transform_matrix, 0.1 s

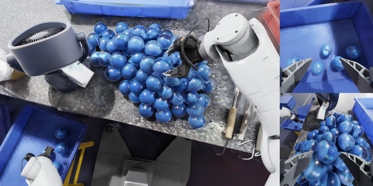R 503 -41 169, 0 60 -80, 100 1 0, 78. L 50 513 -248, 7 42 -90, 96 -28 -5, 78. Camera 198 8 771, 28 6 -96, 17 -99 -1
right matrix: -0.010 1.000 -0.003 0.503 0.797 0.009 0.604 -0.041 0.604 0.003 -0.797 0.169; gripper: 0.078
left matrix: 0.276 0.958 0.075 0.050 0.863 -0.282 0.420 0.513 0.423 -0.052 -0.905 -0.248; gripper: 0.078

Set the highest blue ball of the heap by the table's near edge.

right matrix: -0.009 1.000 -0.001 0.504 0.799 0.008 0.601 -0.035 0.601 0.005 -0.799 0.158; gripper: 0.079
left matrix: 0.277 0.958 0.075 0.050 0.863 -0.283 0.420 0.514 0.423 -0.052 -0.905 -0.248; gripper: 0.079
